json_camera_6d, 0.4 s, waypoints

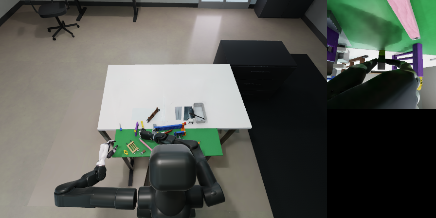R -158 186 1338, -21 -30 93, -96 22 -15, 13, tips 3 95 165, 2 130 184, -10 96 122, -27 101 119, -48 106 117. L -329 240 1135, 67 -35 66, -34 -93 -14, 26, tips -4 102 164, -3 148 172, 7 110 114, 24 113 115, 42 111 114. Camera 1249, 1 -56 -83
{"right": {"position": [-0.158, 0.186, 1.338], "rotation": [0.161, 0.927, 0.340, -0.964, 0.222, -0.149], "gripper": 0.013, "thumb": [0.003, 0.095, 0.165], "index": [0.002, 0.130, 0.184], "middle": [-0.010, 0.096, 0.122], "ring": [-0.027, 0.101, 0.119], "little": [-0.048, 0.106, 0.117]}, "left": {"position": [-0.329, 0.240, 1.135], "rotation": [-0.661, 0.131, 0.739, -0.344, -0.928, -0.142], "gripper": 0.026, "thumb": [-0.004, 0.102, 0.164], "index": [-0.003, 0.148, 0.172], "middle": [0.007, 0.110, 0.114], "ring": [0.024, 0.113, 0.115], "little": [0.042, 0.111, 0.114]}}

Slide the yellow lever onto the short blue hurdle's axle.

{"right": {"position": [-0.088, 0.112, 1.237], "rotation": [-0.133, 0.991, 0.005, -0.967, -0.129, -0.219], "gripper": 0.000, "thumb": [0.003, 0.094, 0.165], "index": [0.002, 0.130, 0.184], "middle": [-0.010, 0.096, 0.122], "ring": [-0.027, 0.101, 0.119], "little": [-0.048, 0.106, 0.117]}, "left": {"position": [-0.329, 0.240, 1.135], "rotation": [-0.661, 0.132, 0.739, -0.344, -0.928, -0.142], "gripper": 0.032, "thumb": [-0.004, 0.102, 0.164], "index": [-0.003, 0.147, 0.172], "middle": [0.007, 0.110, 0.114], "ring": [0.024, 0.113, 0.115], "little": [0.042, 0.111, 0.114]}}
